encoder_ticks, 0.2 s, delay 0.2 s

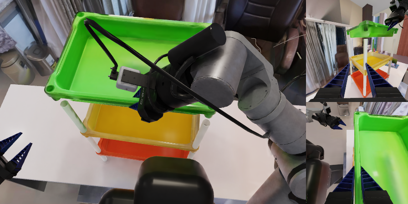R joints 24 -165 -97 -68 -150 83 -111, 284 84 688, 13 66 -74, 99 -6 12, 18. L joints 77 56 61 -106 19 -75 17, 213 427 539, 80 -58 17, -59 -81 0, 51. Camera 7 2 1204, 48 5 -87, 8 -100 -1
2322,168,940,1269,347,2988,788,18,2930,2686,2739,843,2261,1196,2239,51

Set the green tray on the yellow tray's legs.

2324,174,941,1249,349,2971,796,0,2930,2686,2739,843,2261,1196,2239,52
